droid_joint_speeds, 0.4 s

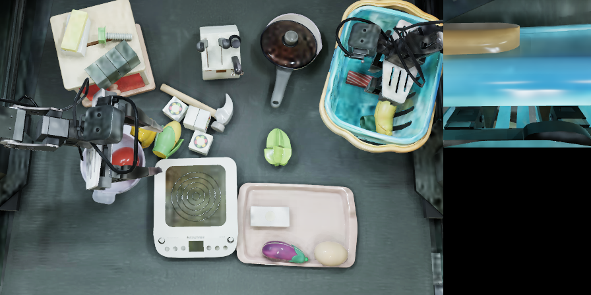R joints -55 -12 58 19 32 -53, 178 -296 28, 8 26 -96, -96 28 -1, 35. L joints 0 -21 58 -1 -5 -1, 2 105 144, 0 -84 -55, 100 1 -2, 61. Camera -157 -12 851, 23 1 -97, 2 -100 -1

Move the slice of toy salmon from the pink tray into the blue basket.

[-0.03, -0.43, -0.39, -0.22, 0.80, 0.29, 0.44, 0.00, 0.00, 0.00, 0.00, 0.00, 0.00, 0.00]
